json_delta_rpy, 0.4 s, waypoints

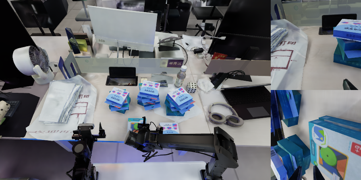R 236 32 126, 77 2 -63, -63 7 -77, 14. L 244 313 142, 99 5 -15, 4 -100 -7, 88. Camera -99 62 858, 63 1 -77, -1 -100 -2

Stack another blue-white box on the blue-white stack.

{"right": {"position": {"x": 148.6, "y": -40.9, "z": 47.3}, "rotation": {"roll": 0.8, "pitch": -13.3, "yaw": -5.7}, "grip": 0.17}, "left": {"position": {"x": 0.0, "y": 0.1, "z": 0.1}}}
